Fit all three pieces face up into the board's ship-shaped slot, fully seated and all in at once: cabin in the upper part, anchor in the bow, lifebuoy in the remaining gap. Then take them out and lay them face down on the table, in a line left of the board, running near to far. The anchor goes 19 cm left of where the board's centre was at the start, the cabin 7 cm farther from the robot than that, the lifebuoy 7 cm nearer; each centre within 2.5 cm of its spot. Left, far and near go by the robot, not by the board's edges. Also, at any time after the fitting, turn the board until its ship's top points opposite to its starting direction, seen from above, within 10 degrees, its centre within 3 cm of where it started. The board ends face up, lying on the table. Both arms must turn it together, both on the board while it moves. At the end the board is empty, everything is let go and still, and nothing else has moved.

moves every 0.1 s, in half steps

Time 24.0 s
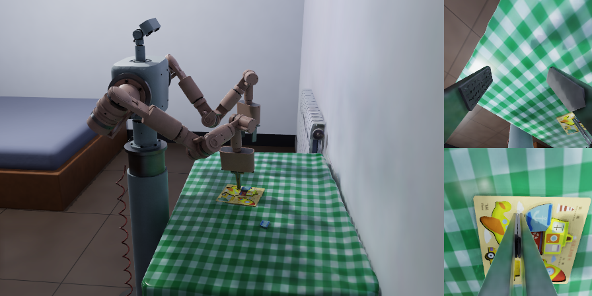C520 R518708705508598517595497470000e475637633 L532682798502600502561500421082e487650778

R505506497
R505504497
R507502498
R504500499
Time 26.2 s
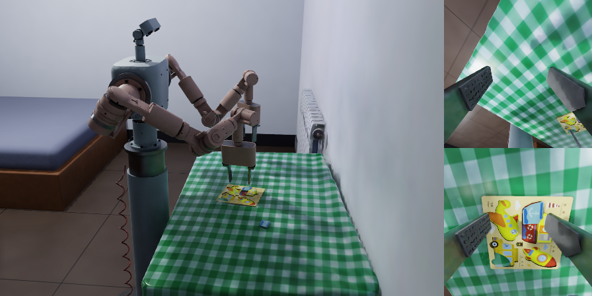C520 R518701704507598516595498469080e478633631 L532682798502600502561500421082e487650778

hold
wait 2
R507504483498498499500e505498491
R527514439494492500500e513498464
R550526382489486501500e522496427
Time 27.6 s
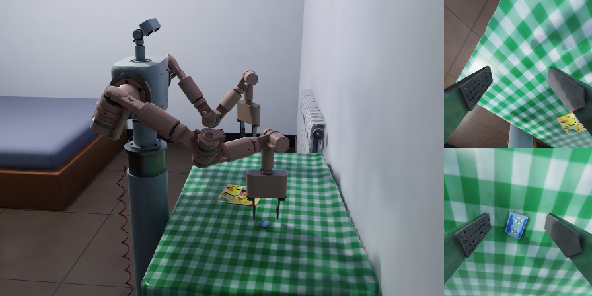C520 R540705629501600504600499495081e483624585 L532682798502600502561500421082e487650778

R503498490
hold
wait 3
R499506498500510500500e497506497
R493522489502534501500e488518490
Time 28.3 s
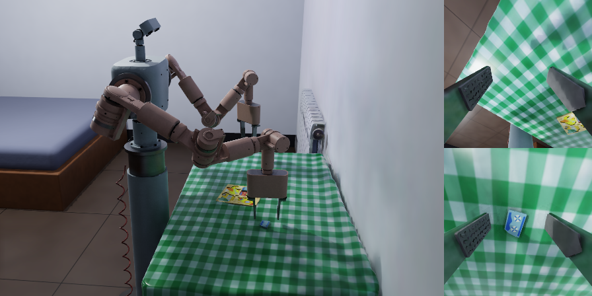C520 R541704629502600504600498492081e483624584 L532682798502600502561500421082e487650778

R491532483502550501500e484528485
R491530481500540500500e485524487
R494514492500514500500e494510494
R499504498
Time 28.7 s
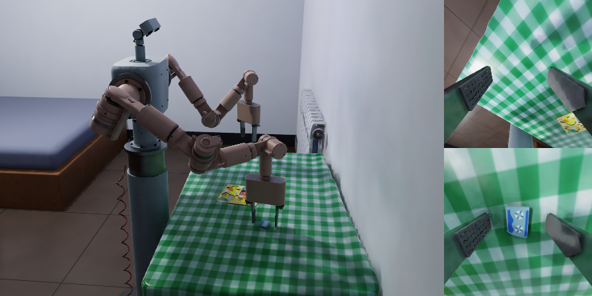C520 R540709626503600505594498467081e480628582 L532682798502600502561500421082e487650778

hold
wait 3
R498500499e500502500
R499502496500502500500e498506499
R498502493e496506499
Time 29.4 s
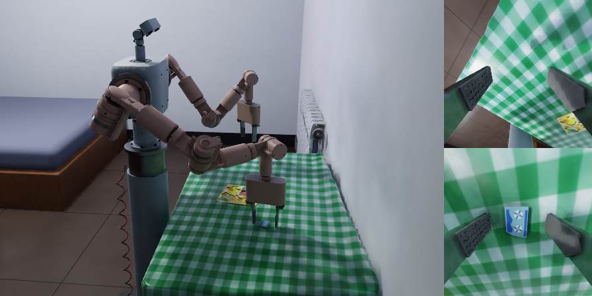C520 R540709626503600505594498466081e480628582 L532682798502600502561500421082e487650778

R499502498e498504499
hold
hold
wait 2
R498500499498500499460
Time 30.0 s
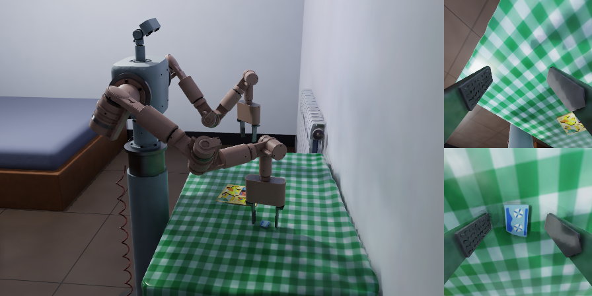C520 R540709625504600505594498466069e480629581 L532682798502600502561500421082e487650778

R500500500498500499460
R500500500500500500469
R500498500500500500481
R500500500500500500492
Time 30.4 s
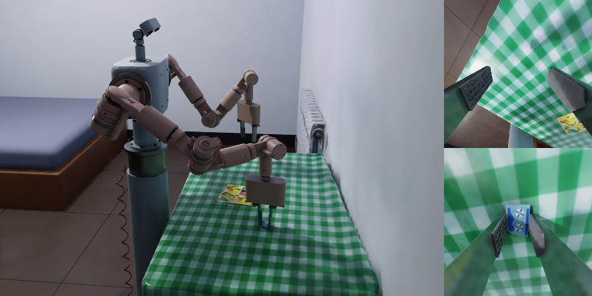C520 R540709625504600504594498466031e480629581 L532682798502600502561500421082e487650778

hold
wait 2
R500484500500500500506
R500468500
R500462500
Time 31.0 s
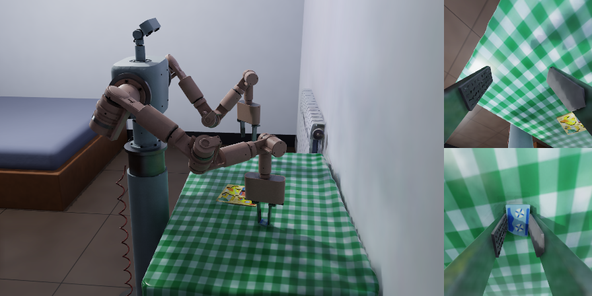C520 R539706625503600504594499466030e480628581 L532682798502600502561500421082e487650778

R502460499
R502476499
R502494501
hold
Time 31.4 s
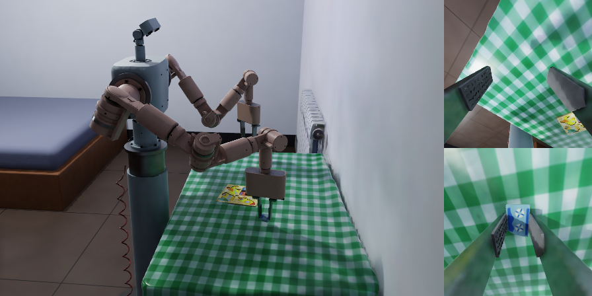C520 R539702625503600504594498466030e481626582 L532682798502600502561500421082e487650778

hold
R497504518e503504511
R487512565498498499500e507514546
R470522627496496501500e511524589
R453524676496494499500e510530626
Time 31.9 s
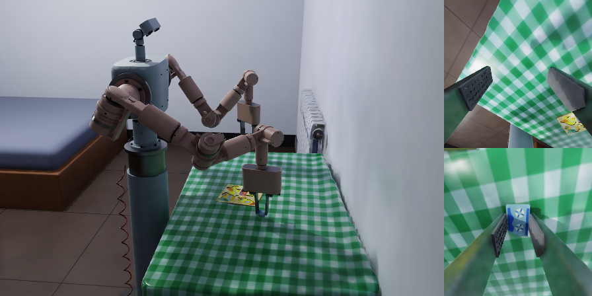C520 R536704642504600502594497466030e482628593 L532682798502600502561500421082e487650778

R439514709497492495500e500530646
R429502713500494494500e488524651
R427488693502494492500e479516638
R434482656504494493500e477508610
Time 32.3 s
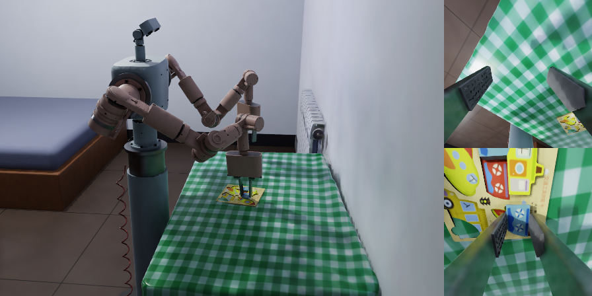C520 R523705682509600502595492468030e481633620 L532682798502600502561500421082e487650778

R455486599504496495500e483504570
R481494542e493500529
R495498509
hold
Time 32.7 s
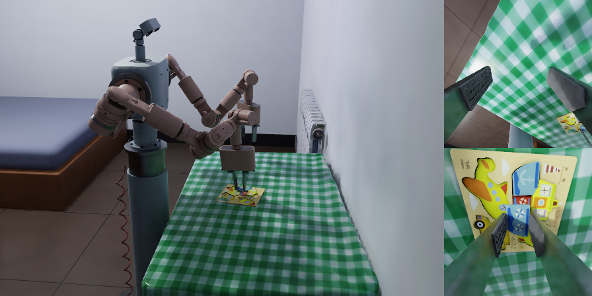C520 R518703691510599503595491470030e479633628 L532682798502600502561500421082e487650778

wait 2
R503508505e497502510
R509518513e490506520
R508520515e489506522
R502510509e495504511
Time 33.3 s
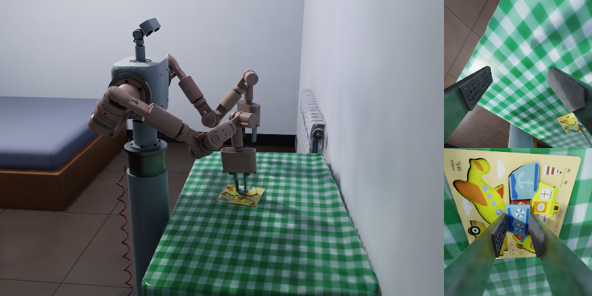C520 R520706692510599502595491469030e477634630 L532682798502600502561500421082e487650778

hold
hold
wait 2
R503504503e498500506
R507508511e493502515
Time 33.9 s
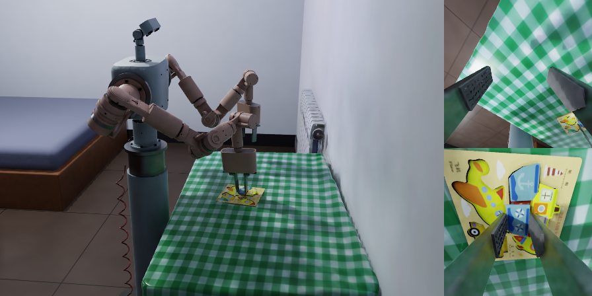C520 R521707693511599502595491469030e477634631 L532682798502600502561500421082e487650778

R507508512e492502519
R502504509e495502509
hold
hold
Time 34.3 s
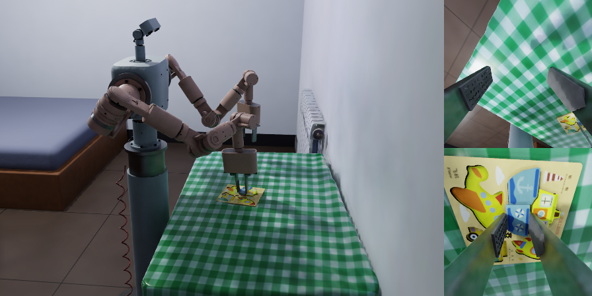C520 R521708694510599503595491469030e476635633 L532682798502600502561500421082e487650778

hold
hold
R500500500502500501514
R500500500502500501510
hold
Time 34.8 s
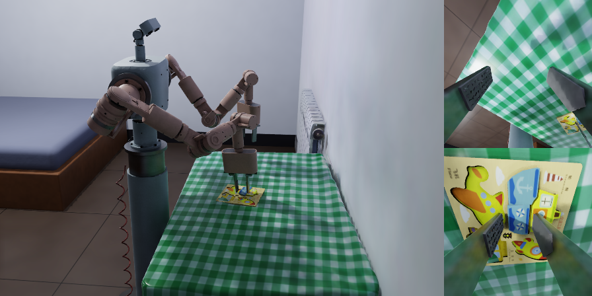C520 R521708694510599503595491469041e476635633 L532682798502600502561500421082e487650778

hold
hold
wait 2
R504500499
R509500497
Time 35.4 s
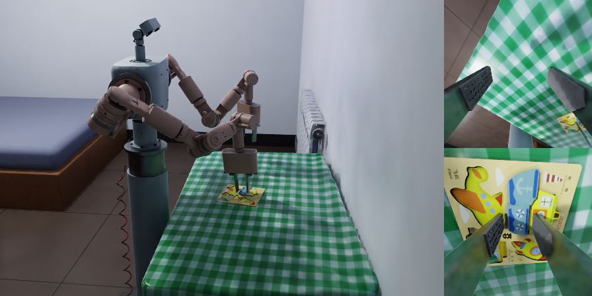C520 R521708694510599503595491470041e476635633 L532682798502600502561500421082e487650778

R509500497
R509498498
R507498498
R507500498
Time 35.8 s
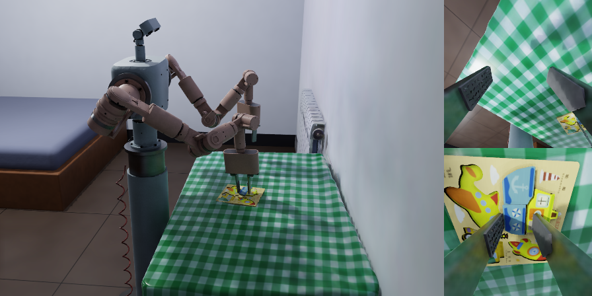C520 R523708694510599503595492469041e477634633 L532682798502600502561500421082e487650778

R502502499
Re507490496
R501498498500500500512e508488494
R501496496498500499512
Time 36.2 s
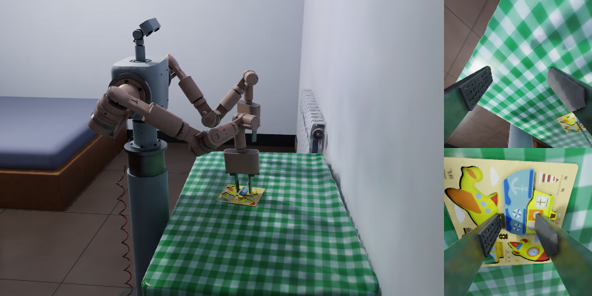C520 R523708694510599503595492470050e478633632 L532682798502600502561500421082e487650778

R502486494498500499518
R502476494499500502514
R500454500500500500520
R498436506500500500516
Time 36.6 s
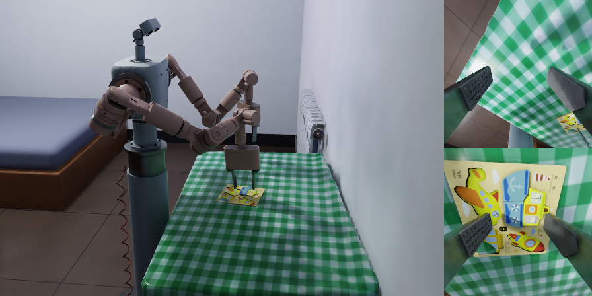C520 R523701693509600502595492470079e479631632 L532682798502600502561500421082e487650778

R499458504500500500505
R499486502
hold
hold
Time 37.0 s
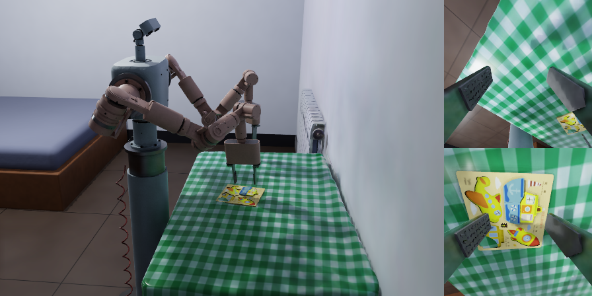C520 R524697693510599503595491469081e480628632 L532682798502600502561500421082e487650778

hold
R518514468499498504500e510494482
R563538394495498511500e526478447
R595550330492502514500e536464421
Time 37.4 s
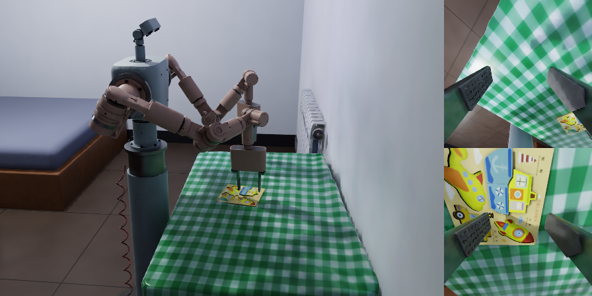C520 R530703680504600501596496472081e482626627 L532682798502600502561500421082e487650778

R583532352495506509500e529466431
R540510429499506504500e513482464
R509500484
hold
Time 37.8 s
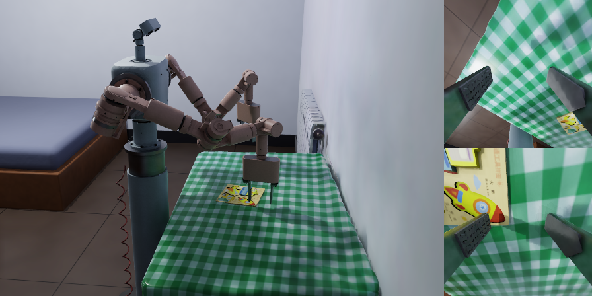C520 R538706666501600499595499470081e486623619 L532682798502600502561500421082e487650778

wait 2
L503500497500504500500e500500500
L511500485502518499500e498502499
L521500467506536495500e494506498
L528502448506552494500e492510498
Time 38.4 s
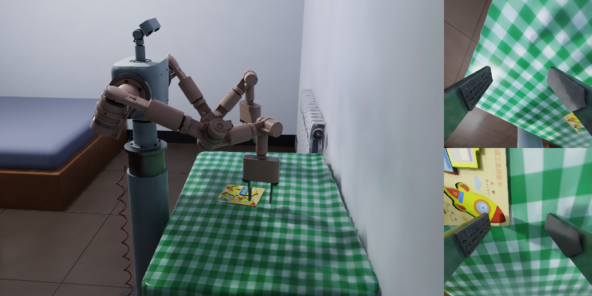C520 R538705666501600499595499470081e486623619 L535682793505600504545501411082e486651778

L528506427508568494500e489512495
L524512407510580495500e488514492
L515518388509588497500e486516492
L499524372511596499500e484516491
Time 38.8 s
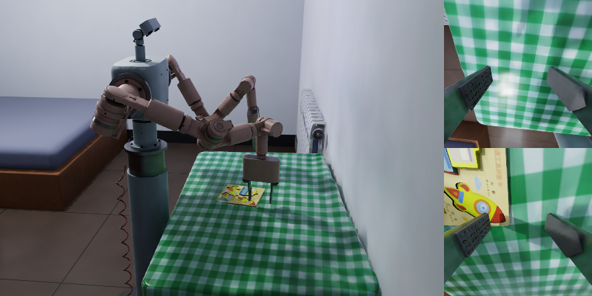C520 R538705666501600499595499470081e486622619 L540684773512599505484507401082e484654776

L480530360511602499500e481516488
L457536353510604503500e479518485
L434542353509604505500e480516483
L414548357506602506500e477516485
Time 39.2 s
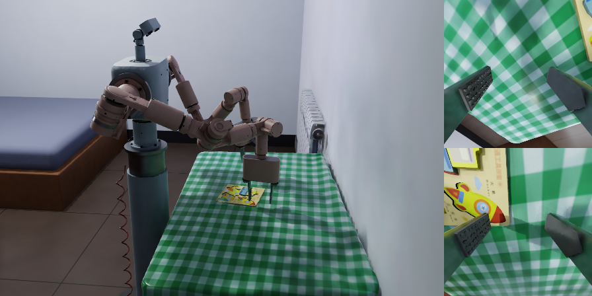C520 R538705666501600499595499470081e486622619 L532691746514599503425512435082e481656774

L397550371505598510500e476516484
L387548389507592511500e478514483
L384546406505582510500e477512485
L390540429503570509500e479512487
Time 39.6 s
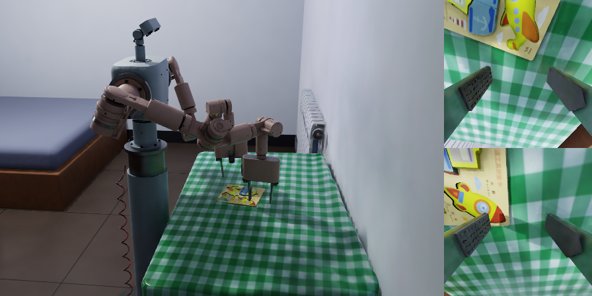C520 R538705666501600499595499470081e486622619 L507702720506600500400506504082e476659770

L405532448503556509500e483510488
L427524465502540507500e488506490
L456514480501524504500e493504496
L483506493501510502500e497502497
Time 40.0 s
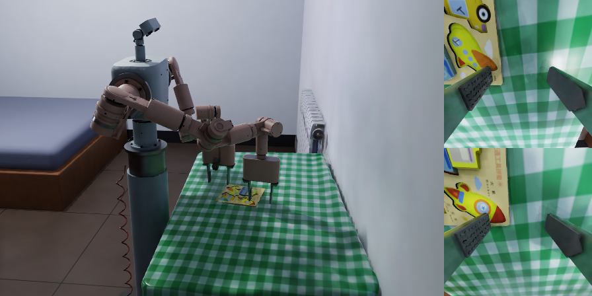C520 R538705666501600499595499470081e486622619 L494706713501600500405501530082e473661769

hold
hold
hold
hold
R501500498500500500460 L500500500500500500460
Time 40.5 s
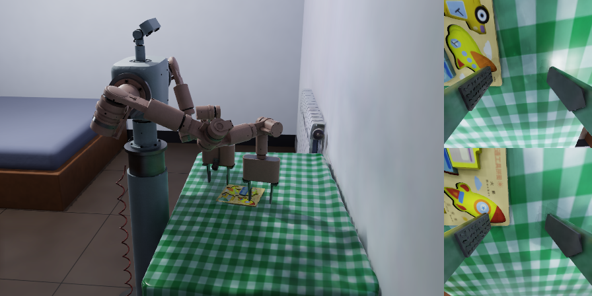C520 R538705666501600499595499470069e486622619 L494706713501600501405501530070e473661768

R500500500500500500460 L500500500500500500460
R500502500500500500460 L500500500500500500460
R500500500500500500460 L500500500500500500460
R500500500500500500471 L500500500500500500470
